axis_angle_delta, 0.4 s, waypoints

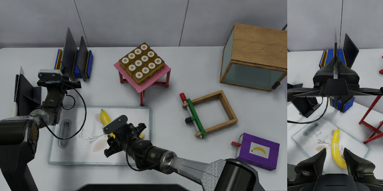R 273 112 94, 49 43 -76, 64 -76 -1, 49. L 510 317 103, 95 -3 -31, -4 -100 -1, 5. Camera 5 4 999, 41 2 -91, 2 -100 -2

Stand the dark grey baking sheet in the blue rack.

right position: -0.5 0.5 -0.7; rotation: -0.25 -0.03 -0.97 2.0; gripper: 5.0
left rotation: -0.33 -0.69 -0.65 0.1; gripper: 0.0
